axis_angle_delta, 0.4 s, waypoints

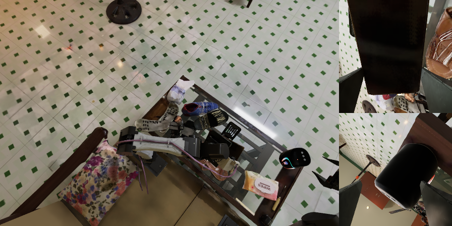R 517 -398 226, 45 44 -78, -79 -20 -57, 86. L 251 79 301, 62 -33 -71, -78 -14 -61, 83. Camera -28 130 1164, 27 23 -93, 65 -76 0

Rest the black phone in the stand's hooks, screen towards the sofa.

right position: 0.0 0.0 0.0; gripper: 8.7
left position: 8.1 0.9 -2.2; rotation: 0.39 -0.80 -0.45 13.0; gripper: 4.2
